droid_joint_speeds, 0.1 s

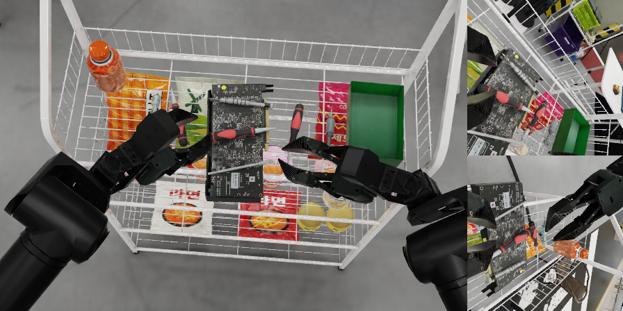R joints -14 -32 27 -100 -3 19 49, 505 -51 119, 36 79 -50, 93 -28 23, 18. L joints -15 36 -28 -114 17 49 -19, 548 110 114, 63 -50 -59, -71 -67 -20, 34. Camera 138 14 1090, 35 3 -94, 8 -100 0

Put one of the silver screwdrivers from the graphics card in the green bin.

[-0.72, 0.17, 0.45, 0.71, 0.18, -0.19, 0.64, 0.82, -0.61, 0.06, -0.45, 0.57, -0.09, -0.15, -0.76, 0.66]
